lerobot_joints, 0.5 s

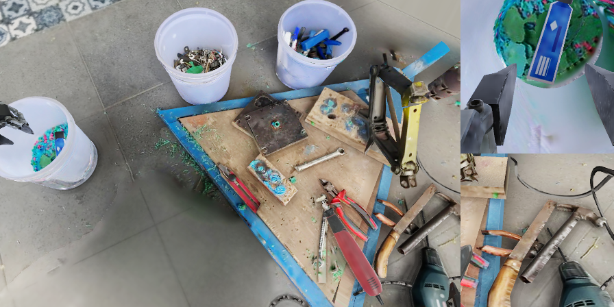R joints -90 65 21 116 22 -26 8, 433 -205 214, 82 15 -55, 18 -98 0, 101. L joints 49 9 39 -82 -155 21 -22, 211 690 168, 6 12 -99, 90 -45 0, 45. Camera 257 171 752, 27 19 -94, 55 -84 -1
{"right_j1.pos": -89.6, "right_j2.pos": 64.7, "right_j3.pos": 21.5, "right_j4.pos": 116.0, "right_j5.pos": 21.8, "right_j6.pos": -25.9, "right_j7.pos": 7.8, "right_grip.pos": 100, "left_j1.pos": 49.3, "left_j2.pos": 8.9, "left_j3.pos": 39.5, "left_j4.pos": -81.8, "left_j5.pos": -155.1, "left_j6.pos": 21.3, "left_j7.pos": -22.4, "left_grip.pos": 45}

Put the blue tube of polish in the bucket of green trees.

{"right_j1.pos": -89.6, "right_j2.pos": 64.7, "right_j3.pos": 21.5, "right_j4.pos": 116.0, "right_j5.pos": 21.8, "right_j6.pos": -25.9, "right_j7.pos": 7.8, "right_grip.pos": 100, "left_j1.pos": 48.2, "left_j2.pos": 15.2, "left_j3.pos": 38.6, "left_j4.pos": -87.1, "left_j5.pos": -157.4, "left_j6.pos": 23.0, "left_j7.pos": -23.8, "left_grip.pos": 45}
